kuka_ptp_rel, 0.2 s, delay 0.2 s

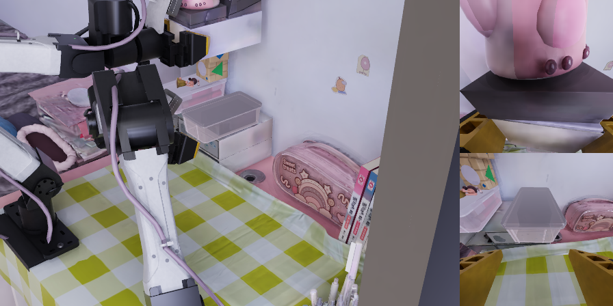R joints 70 126 88 -13 64 47, 313 184 116, 94 -5 -35, -5 -100 2, 94. L joints -13 54 42 9 -12 0, 351 185 330, 100 -2 -5, -2 -100 -1, 76. Camera -315 -708 739, 55 65 -52, 76 -65 0

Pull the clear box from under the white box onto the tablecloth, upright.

R: PTP_REL {A1 -1.13, A2 0.38, A3 -0.41, A4 3.45, A5 -0.90, A6 -2.62}
L: PTP_REL {A1 0.23, A2 -0.06, A3 -0.23, A4 0.28, A5 0.47, A6 0.05}
L: GRIP(54.9)
